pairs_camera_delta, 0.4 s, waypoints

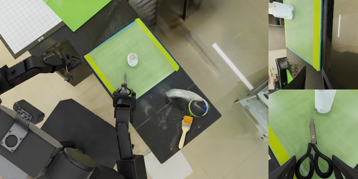R -46 6 1258, 3 -60 80, 100 4 0, 61. L -275 -142 1295, 79 -16 59, -45 49 74, 27. Camera 1288, 0 -18 -98

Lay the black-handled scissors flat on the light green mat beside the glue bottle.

R: position x=-30 y=-46 z=+11 rotation rx=-0.1 ry=-0.3 rz=-3.2 grip=-15 | L: position x=+0 y=+0 z=+0 grip=+1
